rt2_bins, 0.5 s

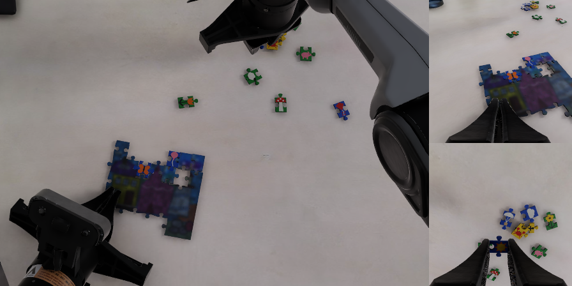R 408 -110 48, 0 1 -100, 50 -87 0, 18. L 214 64 12, 78 -38 -50, -44 -90 -1, 1. Camera 19 -10 831, 31 -6 -95, -1 -100 6

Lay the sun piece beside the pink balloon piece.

0 87 162 127 127 128 175 221 128 128 128 128 128 128 252
